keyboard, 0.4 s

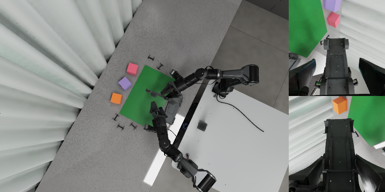R 124 1126 173, -83 32 -46, 46 85 -24, 67. L 79 1132 111, -17 34 93, -45 -86 23, 91. Camera 1327, 1 99 15, 100 -1 0

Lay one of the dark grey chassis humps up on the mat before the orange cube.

R> x11 L> x1
